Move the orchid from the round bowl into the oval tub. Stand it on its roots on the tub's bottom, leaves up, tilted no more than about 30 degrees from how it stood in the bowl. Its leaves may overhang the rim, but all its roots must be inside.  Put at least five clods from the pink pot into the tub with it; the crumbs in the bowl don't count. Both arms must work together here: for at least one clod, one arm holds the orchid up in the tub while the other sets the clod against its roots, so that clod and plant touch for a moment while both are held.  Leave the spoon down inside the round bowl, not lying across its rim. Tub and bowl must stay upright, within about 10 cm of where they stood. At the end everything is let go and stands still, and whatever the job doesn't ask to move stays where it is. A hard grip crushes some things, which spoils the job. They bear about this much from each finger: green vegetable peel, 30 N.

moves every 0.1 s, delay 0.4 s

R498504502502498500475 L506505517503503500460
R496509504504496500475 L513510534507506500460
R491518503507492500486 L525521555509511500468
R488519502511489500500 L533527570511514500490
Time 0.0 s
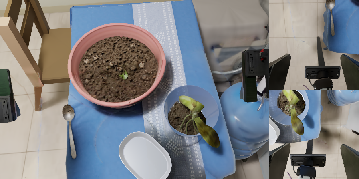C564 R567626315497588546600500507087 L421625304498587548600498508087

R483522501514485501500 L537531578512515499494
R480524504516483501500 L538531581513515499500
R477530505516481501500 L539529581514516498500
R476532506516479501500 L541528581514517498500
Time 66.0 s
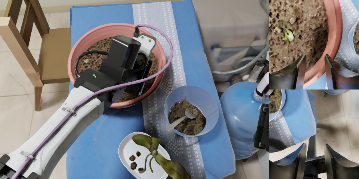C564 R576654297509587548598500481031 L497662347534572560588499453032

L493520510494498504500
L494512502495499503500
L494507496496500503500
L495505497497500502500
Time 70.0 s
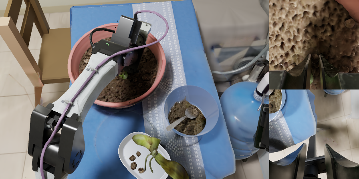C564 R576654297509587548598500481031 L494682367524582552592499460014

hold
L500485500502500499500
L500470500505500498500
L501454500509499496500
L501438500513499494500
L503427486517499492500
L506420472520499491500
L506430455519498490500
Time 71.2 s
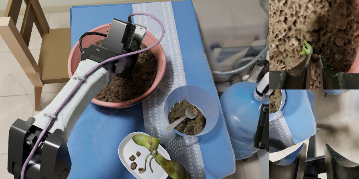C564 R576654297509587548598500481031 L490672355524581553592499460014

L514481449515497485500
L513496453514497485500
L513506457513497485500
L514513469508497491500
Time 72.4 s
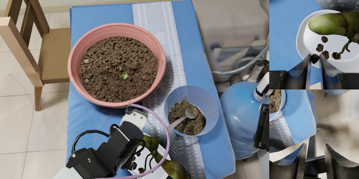C564 R576654297509587548598500481031 L491685296528582550590496457014

L515486513508499493500
L514498511504499497500
L511511509499499501500
L507521506496499504500
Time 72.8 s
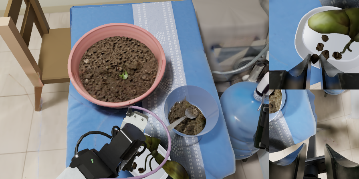C564 R576654297509587548598500481031 L491686296526582550591497458014

L506520506495500504500
L508511508497500502500
L509507509499500500500
L510500509
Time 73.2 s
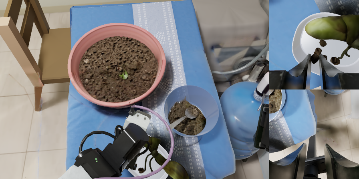C564 R576654297509587548598500481031 L492689297525582551591498458014

L508496508
L508494508
L508494508
L508494508
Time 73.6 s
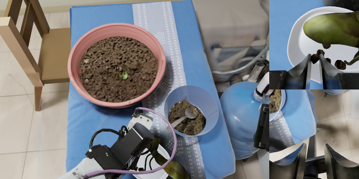C564 R576654297509587548598500481031 L492696296520587546591501459014

L507494507
L506495506
L504497504
L502499501
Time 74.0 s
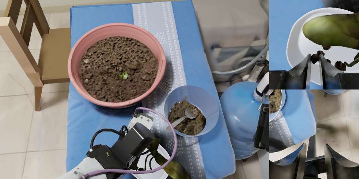C564 R576654297509587548598500481031 L492696297520587546591501459014

L501500500
hold
hold
L501500500499500500514
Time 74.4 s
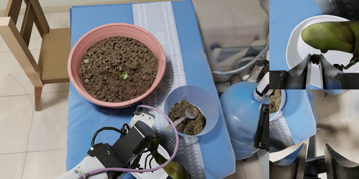C564 R576654297509587548598500481031 L494695298522585547591500459014

L500500500499500500513
L500500500499500501509
L498501499
L498501498
L497501498
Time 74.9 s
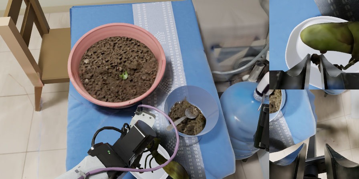C564 R576654297509587548598500481031 L495695299522585547591499458021

L497502498
L497501498
L497484498504500497500
L498466499509500492500
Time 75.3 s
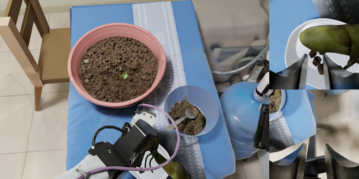C564 R576654297509587548598500481031 L495695299523585547591499458026

L498444496514501487500
L497431492518502484500
L496439483510510493500
L496453476501519504500
L500464473494526513500
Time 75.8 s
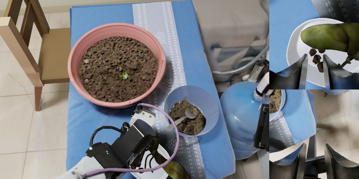C564 R576654297509587548598500481031 L495690299526583550591497458026

L503464472492530515500
L504473472492529515500
L502483473491526515500
L501491477493520512500
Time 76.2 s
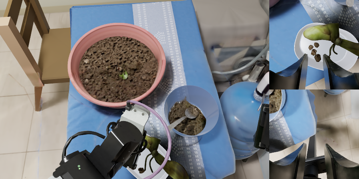C564 R576654297509587548598500481031 L495669297537573557587493452026

L501493483495515508500
L500497487497511505500
L500499490499508503500
L501501492499506502500
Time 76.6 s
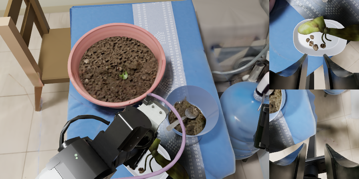C564 R576654297509587548598500481031 L498657293541580543574498433026

L502500494500505501500
L503499495500505500500
L503499495501504500500
L503499496501503500500
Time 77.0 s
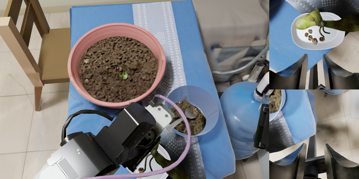C564 R576654297509587548598500481031 L498656291540584537569499428026

L502499498
hold
hold
hold
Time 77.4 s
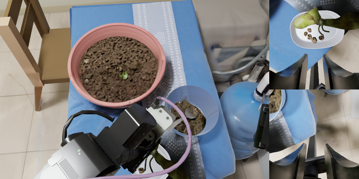C564 R576654297509587548598500481031 L498656290541584536567499426026

hold
hold
hold
hold
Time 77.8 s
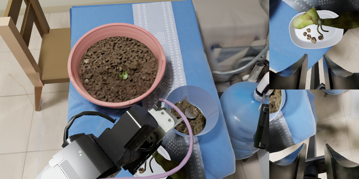C564 R576654297509587548598500481031 L499656290541584535566499425026

hold
hold
hold
hold
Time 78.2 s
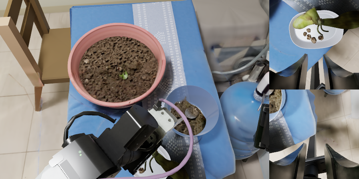C564 R576654297509587548598500481031 L499656290541584535566499425026

hold
hold
hold
hold
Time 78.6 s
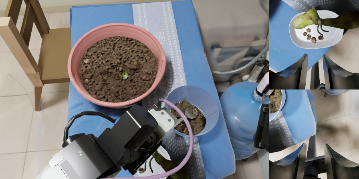C564 R576654297509587548598500481031 L499656290541584535566499425026

done
